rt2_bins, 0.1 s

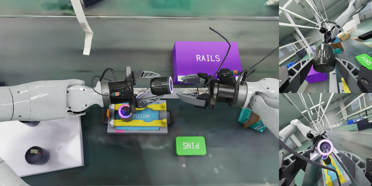R 370 -139 241, 18 98 -12, 85 -22 -48, 78. L 382 -63 227, 20 -97 -11, -88 -13 -46, 58. Camera 96 -2 859, 38 0 -92, 1 -100 1

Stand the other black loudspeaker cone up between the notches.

0 131 138 126 128 128 128 0 128 128 128 128 128 128 109
